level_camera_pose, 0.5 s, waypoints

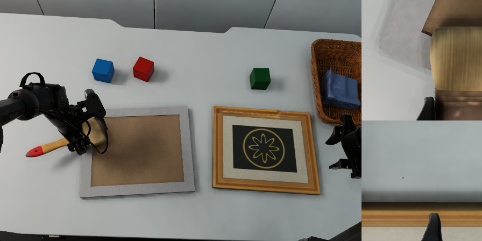R 464 787 270, -16 99 0, -5 -1 -100, 63. L -231 809 318, 5 100 0, 48 -2 -88, 74. Camera 852, 5 91 42, 100 -6 0
R616697318484599500495499400063 L442702330505600500548498412074

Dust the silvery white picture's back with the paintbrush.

L438693329505600502548500412033
